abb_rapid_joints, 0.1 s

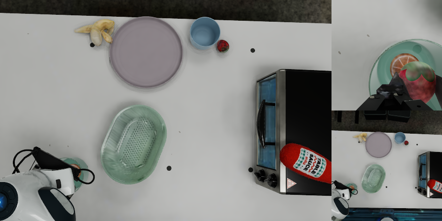R joints 29 7 17 -143 0 149 80, 320 339 90, -1 -1 -100, -56 -83 1, 40. Camera 450 51 1013, 9 -3 -100, 2 -100 3
MoveAbsJ [29.3,7.5,17.2,-143.4,-0.2,149.3,79.8], vmax, fine, tool0;
g_MoveTo 40.1;

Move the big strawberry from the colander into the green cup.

MoveAbsJ [29.9,12.5,16.2,-143.4,-3.5,154.5,82.1], vmax, fine, tool0;
g_MoveTo 0.3;
